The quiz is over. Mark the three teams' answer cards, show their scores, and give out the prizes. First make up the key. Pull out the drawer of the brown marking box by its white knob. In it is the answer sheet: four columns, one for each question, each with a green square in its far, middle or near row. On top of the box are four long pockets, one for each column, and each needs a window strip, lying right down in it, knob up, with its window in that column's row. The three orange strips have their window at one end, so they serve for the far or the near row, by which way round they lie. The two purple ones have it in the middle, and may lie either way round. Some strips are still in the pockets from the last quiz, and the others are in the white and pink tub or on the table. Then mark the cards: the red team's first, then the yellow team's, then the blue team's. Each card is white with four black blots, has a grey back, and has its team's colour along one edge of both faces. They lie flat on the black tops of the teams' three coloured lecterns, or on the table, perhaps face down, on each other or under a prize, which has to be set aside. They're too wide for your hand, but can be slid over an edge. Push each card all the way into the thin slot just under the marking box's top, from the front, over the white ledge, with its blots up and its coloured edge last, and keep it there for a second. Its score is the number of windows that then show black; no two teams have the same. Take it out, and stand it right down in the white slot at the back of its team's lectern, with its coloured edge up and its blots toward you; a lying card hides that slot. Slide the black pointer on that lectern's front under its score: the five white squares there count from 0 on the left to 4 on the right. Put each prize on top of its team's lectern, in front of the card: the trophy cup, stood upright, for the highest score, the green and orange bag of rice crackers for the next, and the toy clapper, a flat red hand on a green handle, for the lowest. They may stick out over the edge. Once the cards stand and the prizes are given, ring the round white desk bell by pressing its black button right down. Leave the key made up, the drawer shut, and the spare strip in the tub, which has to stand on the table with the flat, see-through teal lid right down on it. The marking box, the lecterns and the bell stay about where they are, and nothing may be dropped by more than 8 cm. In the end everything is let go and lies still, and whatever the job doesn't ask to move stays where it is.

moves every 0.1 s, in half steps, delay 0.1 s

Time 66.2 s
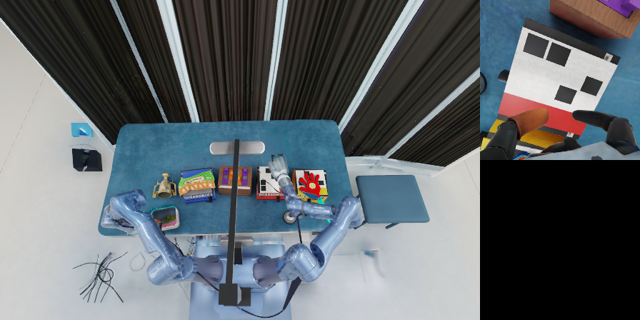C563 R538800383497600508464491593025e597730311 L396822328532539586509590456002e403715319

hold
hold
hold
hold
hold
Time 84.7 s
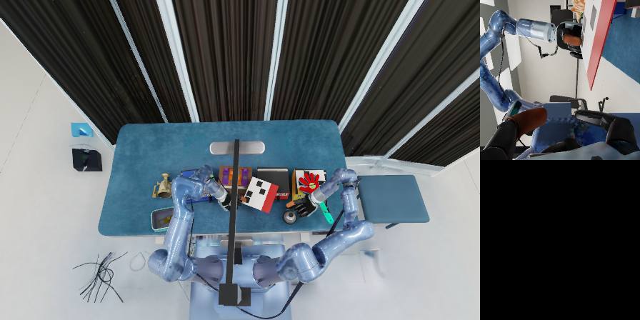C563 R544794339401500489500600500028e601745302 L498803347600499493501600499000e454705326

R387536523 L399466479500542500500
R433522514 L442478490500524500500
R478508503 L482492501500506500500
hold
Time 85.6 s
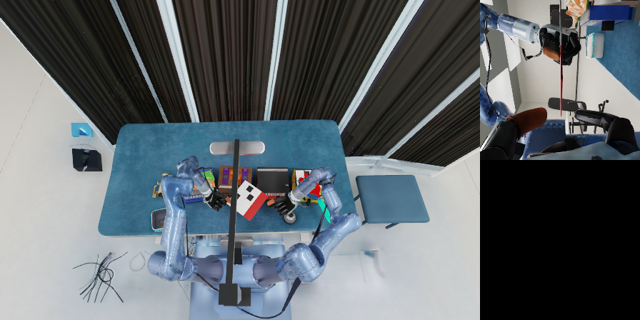C563 R526799342401500488500600500028e594750308 L485799345597498475501600499000e447706328

R461500507
R461500507
R460500509
R475500506503500500469
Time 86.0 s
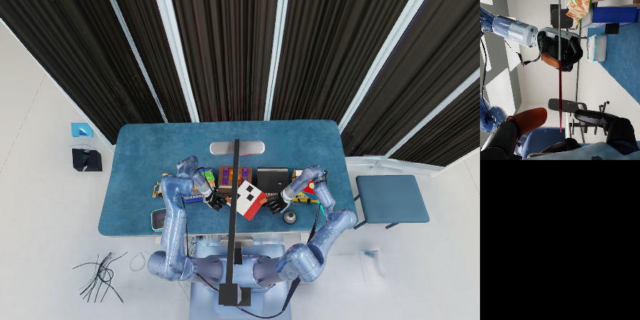C563 R518799344401500488500600500028e590751311 L485799345597498475501600499000e447706328

R492500501503500500469
R501500498500500500491
hold
hold
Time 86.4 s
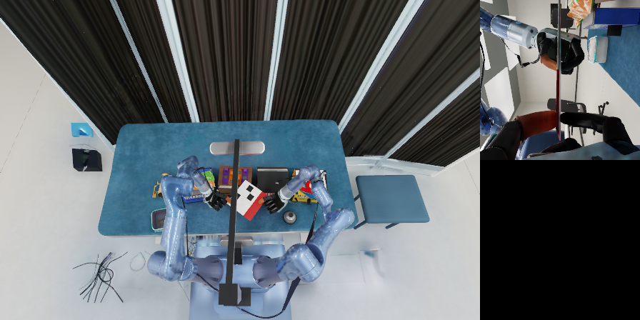C563 R517798344401499488499600501000e589751312 L486799345597498475502600499000e447706328

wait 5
L497500500500500500530
L497500500500500500530
L499500502500500500520
L500500500500500500506
hold
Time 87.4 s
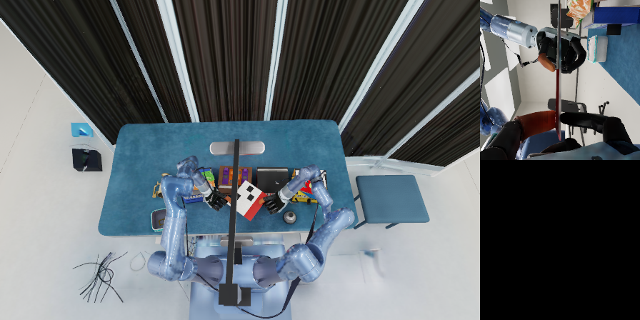C563 R517799344401500488500600500000e589751312 L485799345597498475502600499023e446705328

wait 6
L478500485
L457500474
L431496468
L417490470
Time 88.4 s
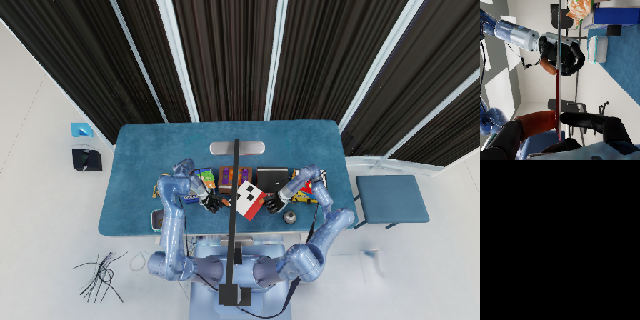C563 R517799344401500488500600501000e590752311 L478799340597498474502600499023e442703327

R460512496506522499500 L400484472
R421524494510544497500 L391480473
R425530479503552500500 L387478472
R451532479496558499500 L387478472
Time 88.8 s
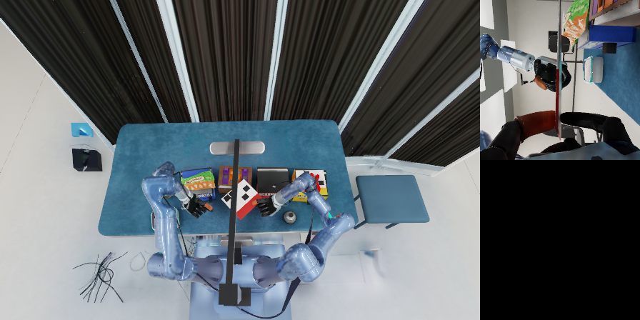C563 R505803343403502522502600501000e590760304 L454795333597498474502600499023e429699325

R463532476492560501500 L389476473
R461530475493558502500 L389476473
R449528475498560503500 L433486485e451496484
R434526474502560504500 L477496497e476498491
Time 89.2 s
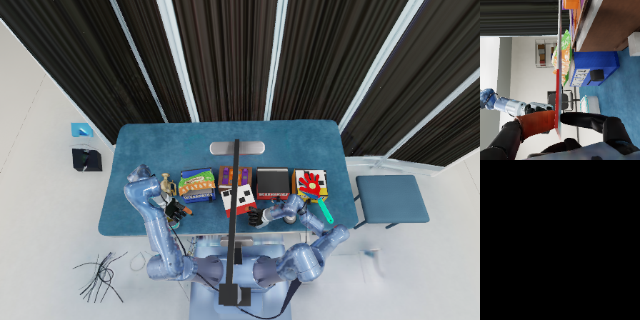C563 R498809339420503560501600495000e585770296 L436792328597499475501600498023e420698323

R444526487505540504500 L503498505
R461528505506524502500e466520501
R484518510503514500500e493496515
R488502499
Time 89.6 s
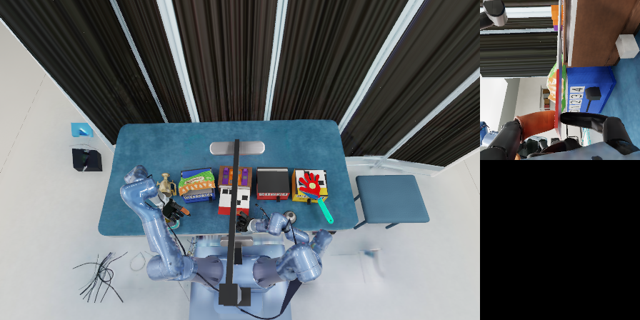C563 R489814338435500576498600498000e576778292 L437791329597498475502600499023e418698322

hold
hold
hold
R501506506
R502512514
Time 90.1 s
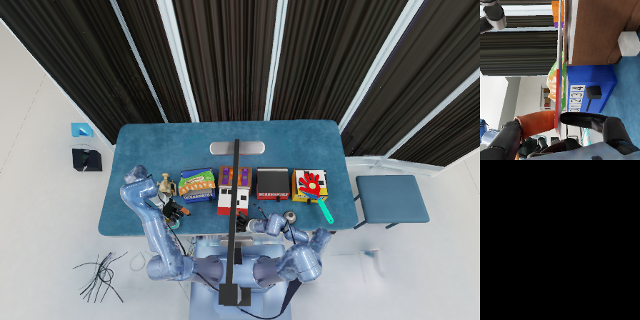C563 R490814339435500576498600498000e577777295 L437791329597498475502600499023e418698322

R501514518502500501500e519480520
R499512517e523474526
R499512514
R499512514
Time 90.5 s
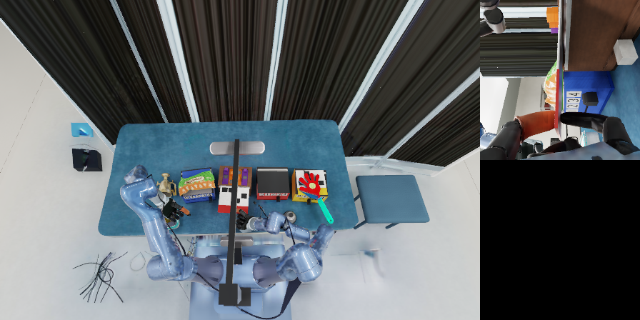C563 R490817342435499576498600499000e579774297 L437791329597498475502600499023e418698322

R499506520
R499500527e509476527
R501500518e510478523
R499500504
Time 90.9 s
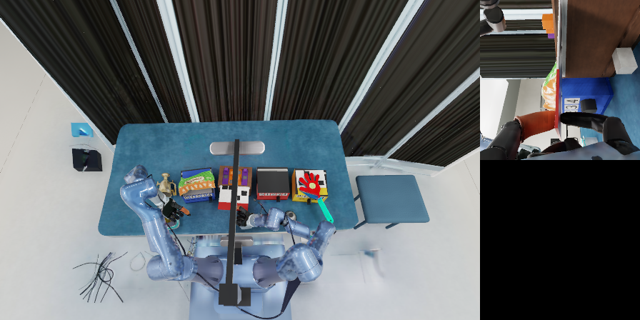C563 R490817346435499576498600499000e580772300 L437791329597498475502600499023e418698322

hold
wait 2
R501500518502500501500
R500500538
R504498549
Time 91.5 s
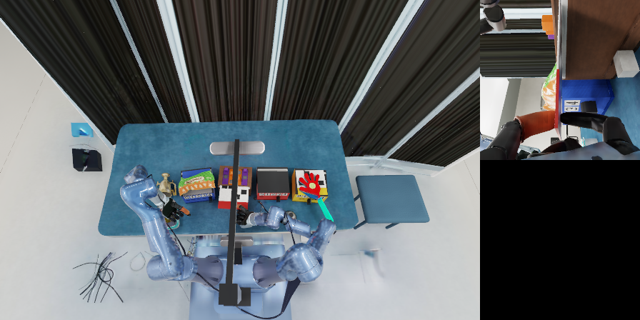C563 R490818350435499576498600500000e580770302 L437791329597498475502600499023e418698322

R501496547
R503496548
R502496550e499476527
R501496547502500501500e497478526
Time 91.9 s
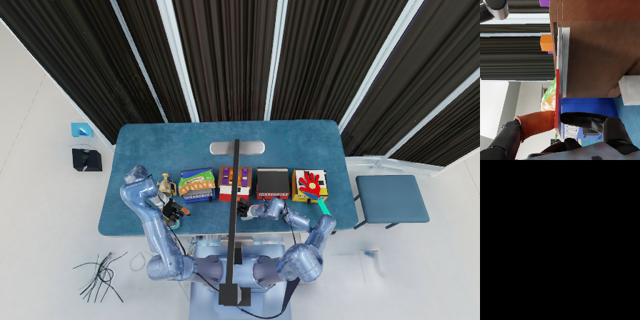C563 R491818359435499576498600499000e579767306 L437791329597498475502600499023e418698322

R502496545
R500498538
R500500533503500500500
R501500518
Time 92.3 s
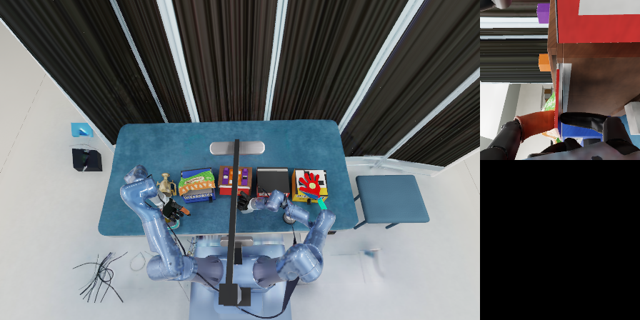C563 R491818367434498575498600501000e578765310 L437791329597498475502600499023e418698322

R499498507
R499498504
R502498504
R502498504
R502498504
R502498504
R502498504
R502498504
R500498503
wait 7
R501502496
R499506489502502501500
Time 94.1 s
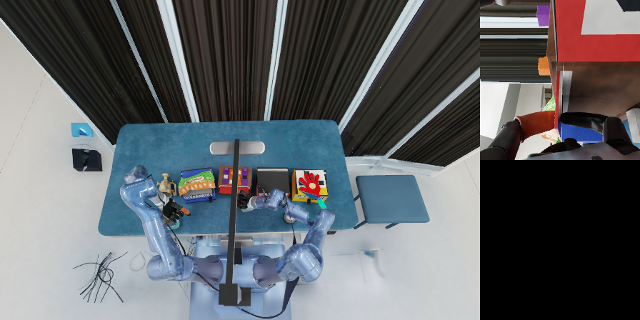C563 R491818368434498575498600501000e578765310 L437791329597498475502600499023e418698322

R498508473
R495508461500498500500
R495510448
R496508443
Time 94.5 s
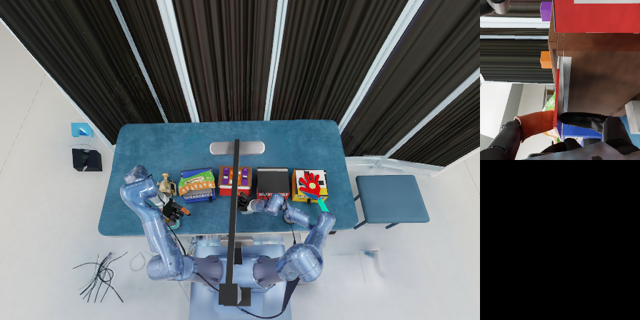C563 R491818361435495576497600504000e579767306 L437791329597498475502600499024e418698322

R495508442
R495508442
R495508442
R496508443
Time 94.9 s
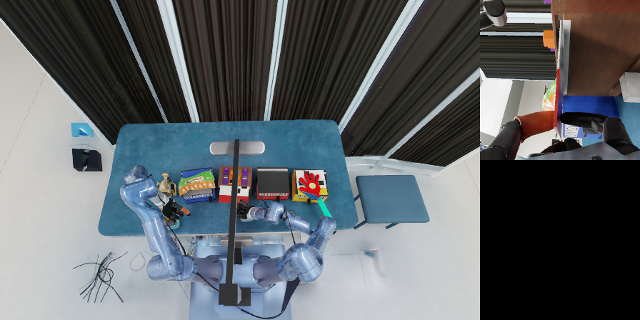C563 R490818353435495576497600504000e580770303 L437791329597498475502600499024e418698322

R497508462
R498508480e505494504
R499506489e504492508
R497506488
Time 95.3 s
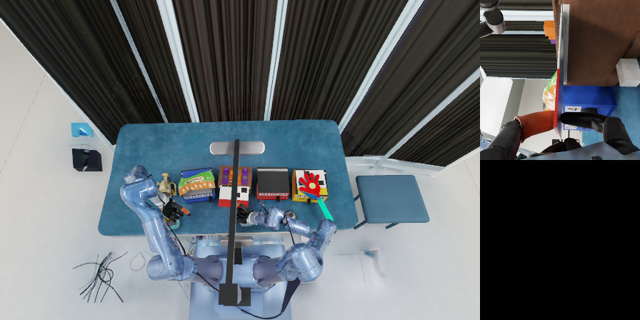C563 R490818350435495576497600504000e581771301 L437791329597498475502600499024e418698322

R497506488
R497506488
R497506488
R496506486
R497506488
R497504490
